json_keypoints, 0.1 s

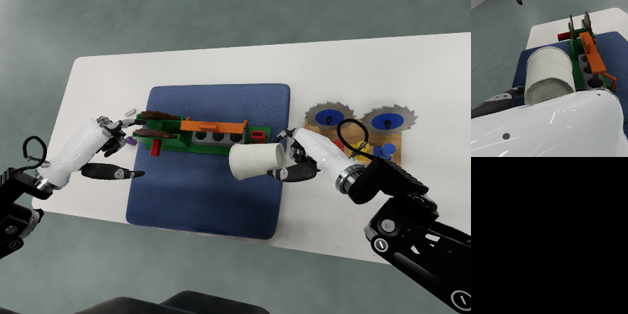R 359 -81 209, -10 93 -37, 97 2 -22, 57, tips -36 105 225, -28 177 203, -40 120 159, -60 125 150, -80 130 142. L 339 167 274, 11 -88 -46, 90 -11 43, 89, tips 34 87 227, 23 195 200, 41 123 159, 61 128 151, 82 135 145. Camera 228 -136 745, 22 23 -95, 14 -97 -20
{"right": {"points": [370.5, -191.9, 253.1, 321.4, -81.5, 217.6, 396.1, -80.3, 200.6], "thumb": [-35.7, 105.1, 225.1], "index": [-28.0, 177.5, 203.3], "middle": [-39.5, 119.9, 158.6], "ring": [-60.1, 124.9, 150.0], "little": [-80.2, 129.9, 142.0]}, "left": {"points": [325.4, 272.9, 329.1, 387.7, 161.2, 297.5, 290.3, 173.0, 250.7], "thumb": [34.2, 87.2, 226.8], "index": [23.3, 195.1, 200.3], "middle": [41.0, 122.8, 159.3], "ring": [61.4, 127.9, 151.2], "little": [81.8, 134.7, 144.8]}}

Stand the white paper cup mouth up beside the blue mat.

{"right": {"points": [364.9, -179.4, 246.2, 319.3, -65.3, 220.0, 391.1, -65.5, 200.1], "thumb": [-35.7, 104.8, 225.2], "index": [-28.0, 177.6, 203.3]}, "left": {"points": [324.9, 256.7, 334.4, 386.5, 143.6, 303.1, 288.3, 160.8, 250.5], "thumb": [34.3, 87.5, 226.9]}}
